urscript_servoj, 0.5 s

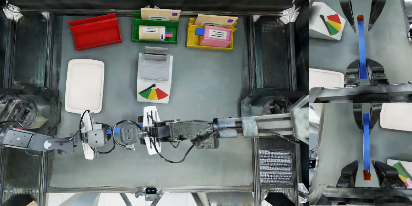R joints 7 17 13 -1 28 3, -60 42 77, -6 52 -85, 99 11 0, 37. L joints -25 -11 58 69 22 -95, -70 149 60, 7 -64 -76, -99 -12 0, 17. Camera -10 -1 705, 7 -2 -100, 0 -100 2
servoj([0.1288, 0.2934, 0.2260, -0.0233, 0.4903, 0.0441]) # right
rq_move(113) # right
servoj([-0.4447, -0.2002, 1.0099, 1.2049, 0.3786, -1.6526]) # left
rq_move(190) # left

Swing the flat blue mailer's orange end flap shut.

servoj([0.1259, 0.1761, 0.4363, -0.0233, 0.3180, 0.0431]) # right
rq_move(108) # right
rq_move(255) # left
